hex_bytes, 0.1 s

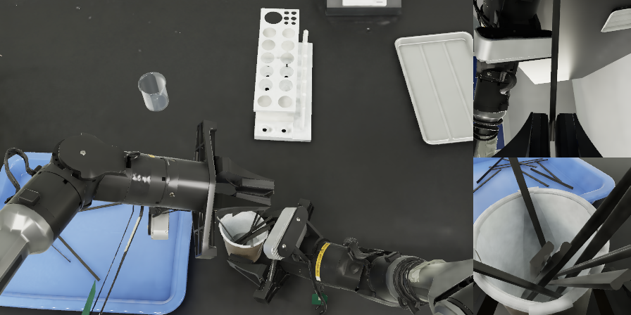R -14 818 307, -82 41 40, 45 2 89, 54. L 6 629 296, 88 46 7, 0 -16 99, 3. Camera 862, -3 87 48, 100 4 0

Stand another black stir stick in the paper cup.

80080080080080080072889584584B7FB7CC745FE4
